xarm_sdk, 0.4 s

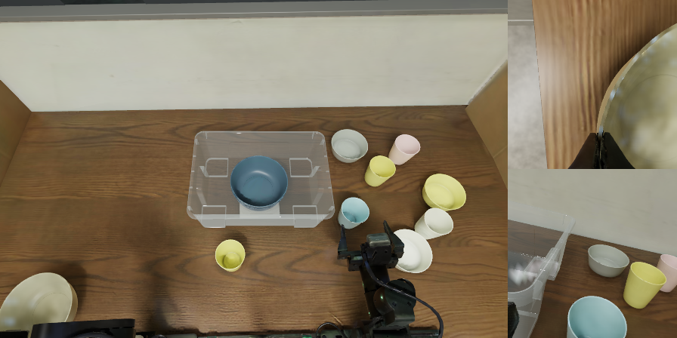R 245 -255 182, 100 -1 -8, 1 -97 23, 93. L 13 529 96, 18 31 -93, 98 -4 17, 4. Camera 21 20 883, 49 -2 -87, -3 -100 1
right.set_servo_cartesian([245.2, -254.7, 181.7, 109.2, -76.1, 70.9])
right.set_gripper_position(849)
left.set_servo_cartesian([12.7, 529.0, 96.1, 169.4, -18.1, 91.0])
left.set_gripper_position(37)

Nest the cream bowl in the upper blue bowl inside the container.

right.set_servo_cartesian([245.2, -254.7, 181.8, 108.9, -76.1, 71.2])
right.set_gripper_position(850)
left.set_servo_cartesian([13.6, 535.9, 108.8, 168.9, -20.7, 90.8])
left.set_gripper_position(0)
